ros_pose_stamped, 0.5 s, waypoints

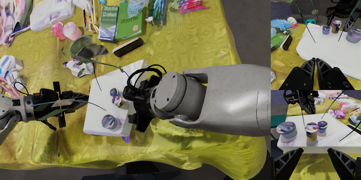R 330 13 96, 24 71 -66, 94 -33 -1, 63. L 377 169 97, 20 -79 -58, -97 -24 -1, 1. Camera 116 -227 704, 38 34 -86, -3 -93 -37
right_pose: {position: {x: 0.3303, y: 0.0125, z: 0.0961}, orientation: {x: -0.744, y: -0.527, z: -0.333, w: 0.240}}
right_gripper: {position: 0.0632}
left_pose: {position: {x: 0.3766, y: 0.1693, z: 0.0970}, orientation: {x: 0.699, y: -0.547, z: 0.365, w: 0.281}}
left_gripper: {position: 0.0007}

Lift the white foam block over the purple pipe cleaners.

right_pose: {position: {x: 0.3322, y: -0.0562, z: 0.1023}, orientation: {x: -0.740, y: -0.526, z: -0.342, w: 0.243}}
right_gripper: {position: 0.0641}
left_pose: {position: {x: 0.3689, y: 0.0855, z: 0.1006}, orientation: {x: 0.691, y: -0.551, z: 0.366, w: 0.292}}
left_gripper: {position: 0.0017}
